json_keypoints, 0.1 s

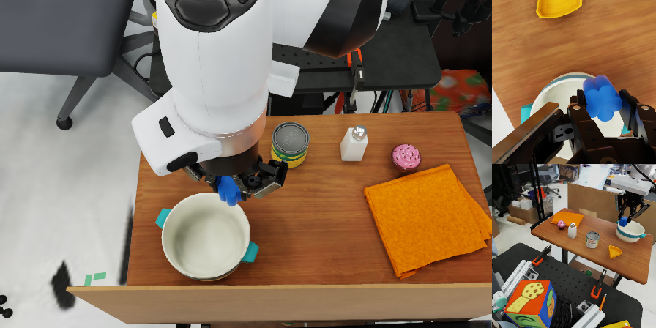R 621 -90 121, -2 0 -100, 27 96 0, 37. Camera 853 -56 645, -46 -2 -89, -2 100 -2
{"arm": {"points": [622.9, -90.1, 241.1, 612.8, -117.2, 121.1, 628.5, -62.3, 121.0]}}

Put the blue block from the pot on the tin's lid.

{"arm": {"points": [579.1, -59.0, 252.2, 576.6, -68.6, 132.2, 580.5, -49.0, 132.2]}}
